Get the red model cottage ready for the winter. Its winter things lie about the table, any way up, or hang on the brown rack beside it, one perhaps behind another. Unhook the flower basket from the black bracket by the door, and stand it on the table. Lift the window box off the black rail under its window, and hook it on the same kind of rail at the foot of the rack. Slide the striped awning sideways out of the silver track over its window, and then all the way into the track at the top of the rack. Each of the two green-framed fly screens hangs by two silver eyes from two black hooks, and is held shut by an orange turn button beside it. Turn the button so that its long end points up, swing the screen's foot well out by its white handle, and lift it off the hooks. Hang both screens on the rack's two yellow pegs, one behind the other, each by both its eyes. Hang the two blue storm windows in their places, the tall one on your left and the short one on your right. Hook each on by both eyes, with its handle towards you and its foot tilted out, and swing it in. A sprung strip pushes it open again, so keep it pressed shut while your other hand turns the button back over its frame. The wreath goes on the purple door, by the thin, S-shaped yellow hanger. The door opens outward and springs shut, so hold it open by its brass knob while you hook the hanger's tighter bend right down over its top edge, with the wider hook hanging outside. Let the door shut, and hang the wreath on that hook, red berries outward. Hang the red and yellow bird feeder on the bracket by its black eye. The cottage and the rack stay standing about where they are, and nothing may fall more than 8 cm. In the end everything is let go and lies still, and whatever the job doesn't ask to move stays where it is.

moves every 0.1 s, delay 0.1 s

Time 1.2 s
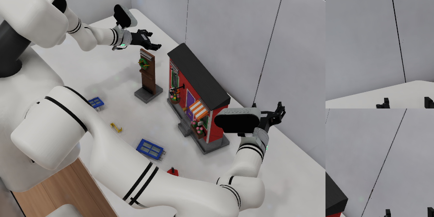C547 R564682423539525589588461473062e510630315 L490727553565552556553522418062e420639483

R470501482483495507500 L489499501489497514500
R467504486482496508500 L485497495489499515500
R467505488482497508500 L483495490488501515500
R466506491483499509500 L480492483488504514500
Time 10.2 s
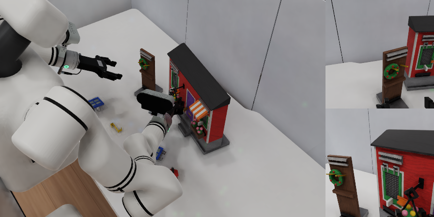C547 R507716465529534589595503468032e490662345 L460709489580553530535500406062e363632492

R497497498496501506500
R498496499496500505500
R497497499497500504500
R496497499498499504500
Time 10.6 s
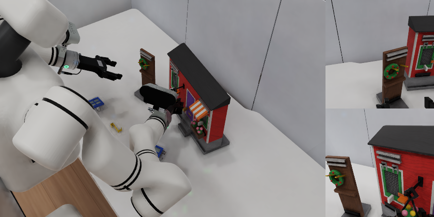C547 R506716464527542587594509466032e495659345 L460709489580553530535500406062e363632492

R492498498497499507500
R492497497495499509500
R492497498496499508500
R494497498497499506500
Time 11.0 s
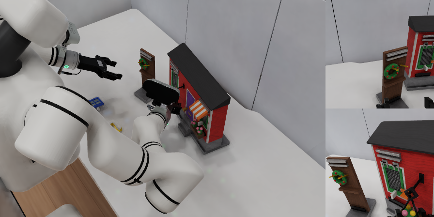C547 R503716463522549584592518466032e501655346 L460709489580553530535500406062e363632492

R494498498498499504500
R494496499499499502500
R493496498498499503500
R492495498498499504500
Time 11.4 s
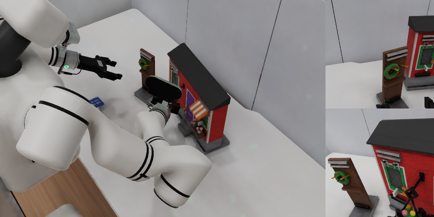C547 R502715462519553583591523465032e505651347 L460709489580553530535500406062e363632492

R492493498
R490493496
R490493492500500499500
R494494487500502497500
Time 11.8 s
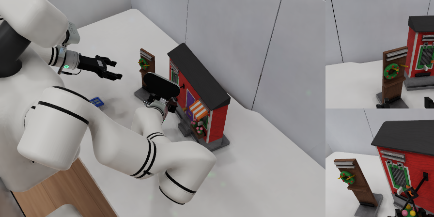C547 R499712460518554582590524465032e506649346 L460709489580553530535500406062e363632492

R500493477501504493500e484516474
R503492468501506491500e476520464
R501496476501505496500
R502497477501504495500
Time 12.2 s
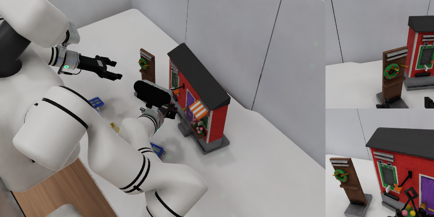C547 R501709451529551581590515459032e500654337 L460709489580553530535500406062e363632492

R507495471502505490500
R508498467501506490500
R512502468501505491500e470508466
R516502469501504490500e469505465
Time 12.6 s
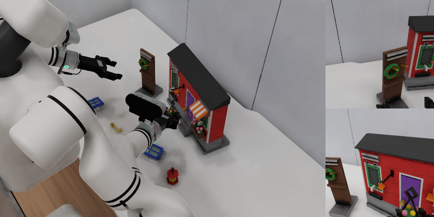C547 R504707440541543581588504454032e493657327 L460709489580553530535500406062e363632492

R520506466500504489500
R521510469500503490500
R523514472500502491500
R524515473499502491500e490497487
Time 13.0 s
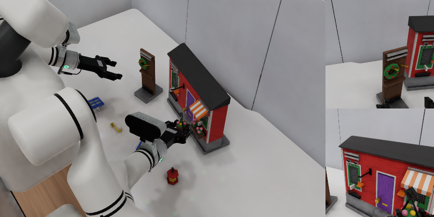C547 R512708428550534580586493449032e484658316 L460709489580553530535500406062e363632492

R515511483498501494500e491499492
R516514485499501497500
R521517485501500498500
R527522480500500496500
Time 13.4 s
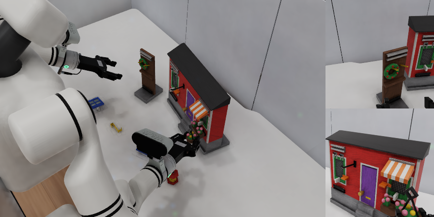C547 R520713421554529579584488448032e482657314 L460709489580553530535500406062e363632492

R516514489499500496500
R514516490499501498500e500503505
R517520489501501502500e501504508
R524526484500502502500
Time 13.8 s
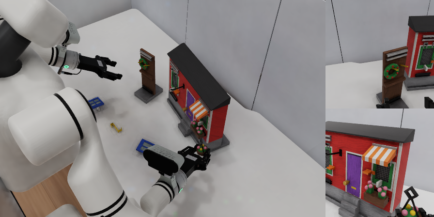C547 R527720415554528579584487447032e485657316 L460709489580553530535500406062e363632492

R515515492
R509515495499501502500
R509517494501502505500
R511518492500502504500
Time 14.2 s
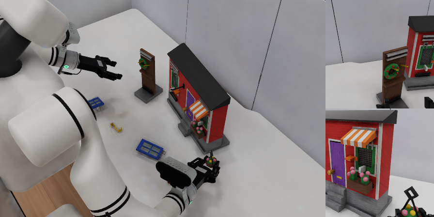C547 R534728411555529578583492445032e487658320 L460709489580553530535500406062e363632492

R508514495500501503500
R506511497500501502500e494506506
R504507498e492505503
R503507497500502502500
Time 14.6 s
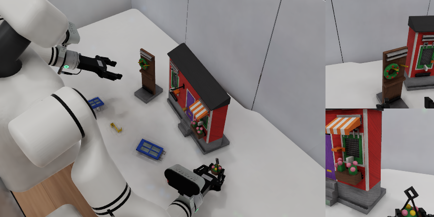C547 R537733409555531578582495444032e487660323 L460709489580553530535500406062e363632492

R503507497500502502500
R503507498500501502500
R502506499501501502500
R503506498500501502500
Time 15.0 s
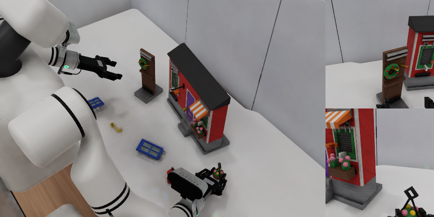C547 R539736407555533577581499442032e486661324 L460709489580553530535500406062e363632492

R502506499
R502504499
R500502501
R499500502e495502499
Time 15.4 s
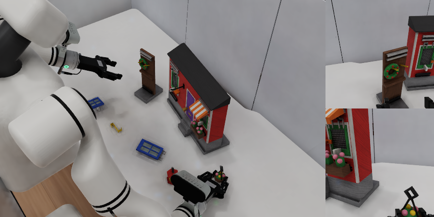C547 R540738406555534576581500441032e486661325 L460709489580553530535500406062e363632492

R499500502e495502498
hold
hold
hold
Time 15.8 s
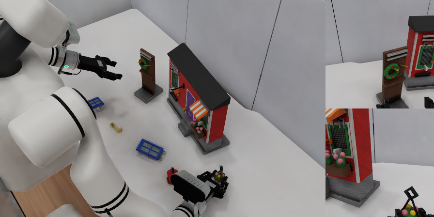C547 R539738406555534576581500441032e485661325 L460709489580553530535500406062e363632492

hold
hold
hold
hold
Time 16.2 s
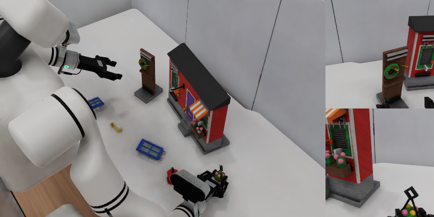C547 R540738406555534576581500441032e485662325 L460709489580553530535500406062e363632492

R500504500501501501504 L506503495498500501500
R500508501502500500500 L511505491497501502500
R499510502502499499500 L520506483495503503500
R499510503502499499500 L525508477493504504500
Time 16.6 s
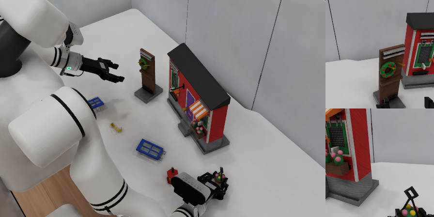C547 R540740406556532576580502441032e483663329 L463711486578556528535498406062e366633493

R499508503 L522505480494503502500
R498505503e486509530 L522502480496503502500
R498503502e489505522 L524503477495503503500
R501503500e492504517 L528501473494503503500
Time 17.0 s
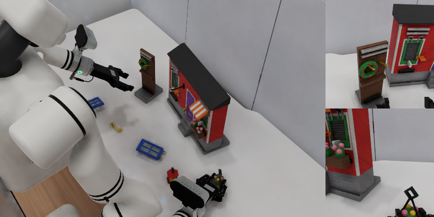C547 R539743407555531577581502441032e480667339 L471714478577561520531493405062e377635495

R501502500501500499514e494503513 L528500473496503503500
R500501501501500499513 L528498473496503503500
R500500500501500499509 L527497473496503503500
L527496474498502503500
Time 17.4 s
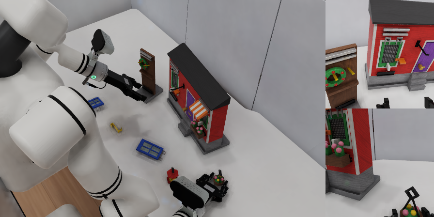C547 R539743407556531577581502441042e478668342 L482714467574566512527488405062e391636495

L527495473499501503500e536506490
L527494473498501503500e535505488
L526495474498500504500
L526495475500500504500
